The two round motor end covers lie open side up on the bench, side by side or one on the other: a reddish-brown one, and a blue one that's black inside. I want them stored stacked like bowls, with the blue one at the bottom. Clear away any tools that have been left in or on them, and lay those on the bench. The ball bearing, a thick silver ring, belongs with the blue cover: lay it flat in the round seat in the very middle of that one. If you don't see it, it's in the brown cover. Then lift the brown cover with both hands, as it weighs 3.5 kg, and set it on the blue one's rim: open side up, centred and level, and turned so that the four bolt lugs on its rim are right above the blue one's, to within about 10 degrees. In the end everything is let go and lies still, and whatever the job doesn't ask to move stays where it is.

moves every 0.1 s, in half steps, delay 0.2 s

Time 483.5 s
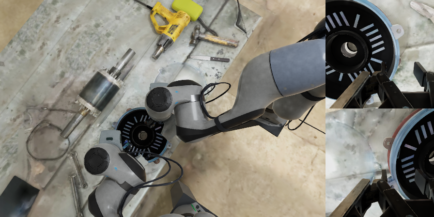C581 R502743280500600500430500428049e607622296 L463742240500600500430500429048e540620169

R503572500 L498572501
R506568501 L500572500
R508558501 L499562498
R507544503 L495550496
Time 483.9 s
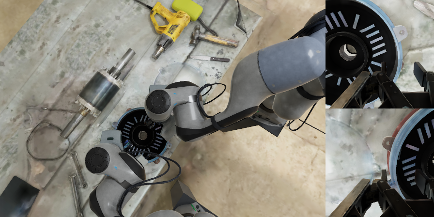C581 R501750280499600500430500428049e602623298 L463749240502600500430502429048e536620171

R508534504 L494538495497498507500
R509526506 L491530491497498507500
R510522508 L490526490496498508500
R511522509 L490526490497498510500
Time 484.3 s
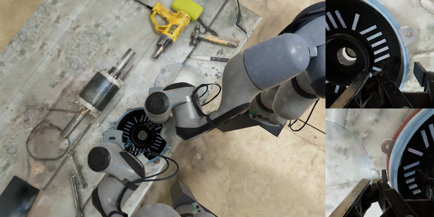C581 R501756279500600499431500428049e597624301 L464756241504600501429504429048e530620174

R511524509 L491526487497498510500
R510524508 L491526487497498510500
R510520508 L491522487496498508500
R510514508 L491516487496498508500
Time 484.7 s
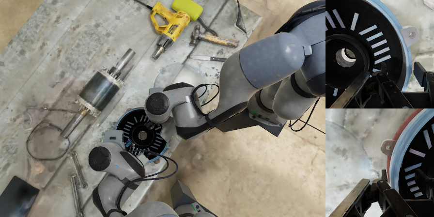C581 R501759279500600499431500428049e595625302 L464758241504600502429504429048e528620175

R510508508 L489510488497496510500
R509504506 L490506490497496510500
R509504506 L490506490497496510500
R509504506 L492506489497498510500
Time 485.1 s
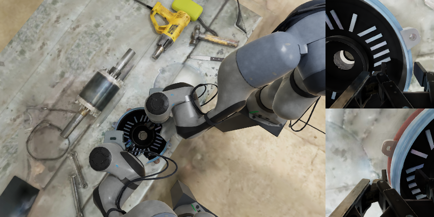C581 R501761279500600499430499428049e594626303 L464760241504600502429504429048e526621176

R511504505 L490506490497498510500
R511504505 L491506487497498510500
R511504505 L491506487497498510500
R511504505 L491506487497498510500
R511504505 L491506487497498510500
R511502505 L491506487497498510500
R508500504 L495504489496498508500
R505498504 L497502492496498505500
